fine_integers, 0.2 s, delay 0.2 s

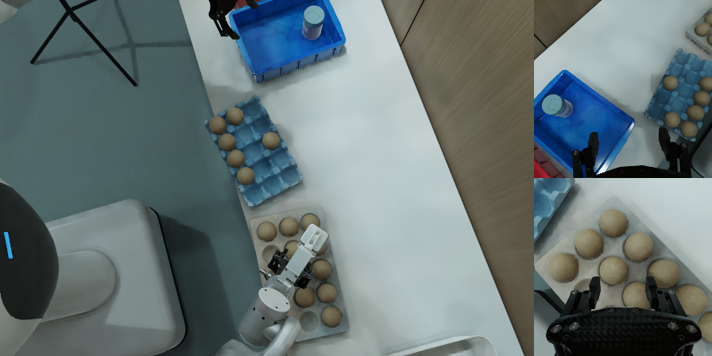R 552 -125 98, 37 34 -86, 67 -74 0, 49. L 582 363 262, 46 -45 -77, -71 -71 0, 71. Camera 470 -191 1230, 7 22 -97, 96 -29 0
55194,-12529,9794,-26710,-10249,-7203,4917,58249,36281,26242,25215,-10490,9225,7100

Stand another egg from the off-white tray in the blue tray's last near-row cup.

55646,-14864,8189,-27009,-9866,-7233,4985,58241,36307,26235,25215,-10489,9235,7100
